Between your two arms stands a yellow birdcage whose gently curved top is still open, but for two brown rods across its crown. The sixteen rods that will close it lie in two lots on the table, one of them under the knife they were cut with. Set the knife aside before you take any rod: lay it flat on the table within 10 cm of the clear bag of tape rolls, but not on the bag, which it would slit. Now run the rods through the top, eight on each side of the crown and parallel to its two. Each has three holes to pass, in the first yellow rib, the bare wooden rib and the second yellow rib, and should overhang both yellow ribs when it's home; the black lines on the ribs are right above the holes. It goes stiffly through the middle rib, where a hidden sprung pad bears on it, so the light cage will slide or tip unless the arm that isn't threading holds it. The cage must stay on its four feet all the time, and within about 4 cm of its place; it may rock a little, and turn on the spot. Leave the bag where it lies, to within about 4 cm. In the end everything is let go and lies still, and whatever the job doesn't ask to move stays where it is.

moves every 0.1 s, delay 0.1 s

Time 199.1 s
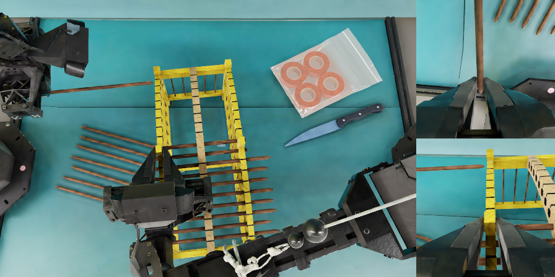C573 R482632285489531595599503510009 L429643315499600501510501401004

R501513500 L508500501
R500512500 L506500501
R500512500 L506500500
R501513500 L504500500
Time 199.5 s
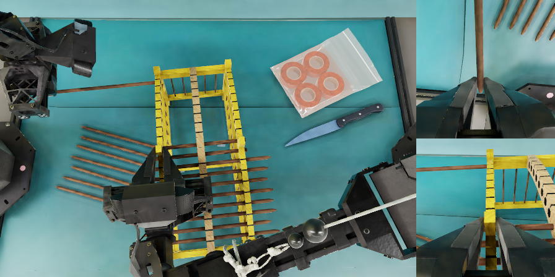C573 R482632285489531595599503510009 L432643315499600501510501401004

R501513500 L502500500
R500512500
R500512500
R501512500
R501512501
R501513500
R500512500
R500512500
R501512500
R501512500
R500512500
R501512500
R500512499 L507500501
R500512499 L513500501
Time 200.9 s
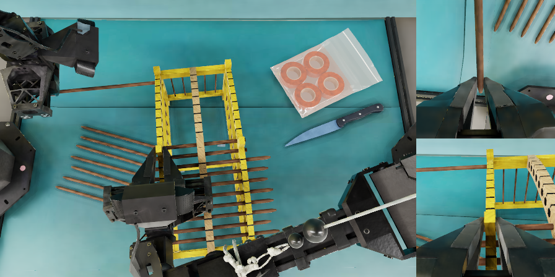C573 R482632285489531595599503510009 L433643315499600501510501400004

R501513500 L520500501
R500512499 L524500501
R501513500 L526500502
R501513500 L525501502
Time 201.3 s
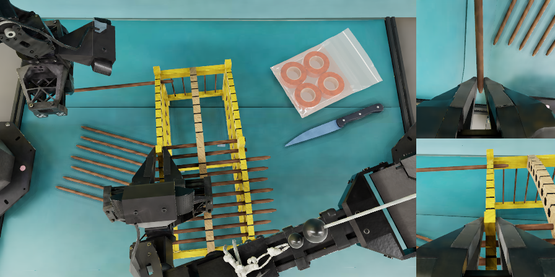C573 R482632285489531595599503510009 L440643315499600501510501401004

R501512500 L520500502
R500511500 L515500501
R501512500 L511500501
R500512500 L511500501
